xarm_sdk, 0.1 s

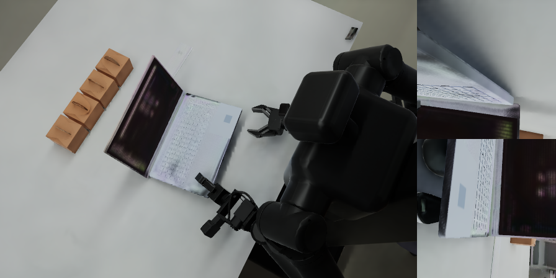R 225 -129 49, 90 26 -36, 28 -96 0, 79. L 266 155 66, 82 -26 -51, 54 7 84, 63. Camera 135 360 1325, 14 -26 -95, -87 -48 0
right.set_servo_cartesian([225.2, -129.3, 48.7, 179.4, -69.1, 16.7])
right.set_gripper_position(632)
left.set_servo_cartesian([266.1, 155.5, 65.8, 121.4, 11.6, 79.2])
left.set_gripper_position(503)

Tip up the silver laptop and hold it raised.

right.set_servo_cartesian([225.0, -129.3, 48.6, 179.3, -69.1, 16.8])
right.set_gripper_position(625)
left.set_servo_cartesian([270.1, 156.2, 83.2, 122.0, 11.8, 79.2])
left.set_gripper_position(496)
